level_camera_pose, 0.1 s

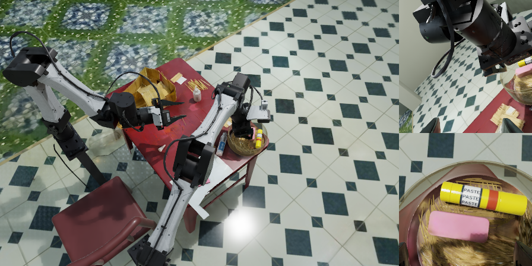R 185 833 551, 49 87 3, -3 5 -100, 75. L -61 706 538, 96 7 27, 16 64 -75, 40. Camera 909, 0 84 54, 100 0 0
R546708388549587503497505400075 L485676385596507527516564425040

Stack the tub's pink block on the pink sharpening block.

R548715389550587503496505400075 L485676385596507527516564425041
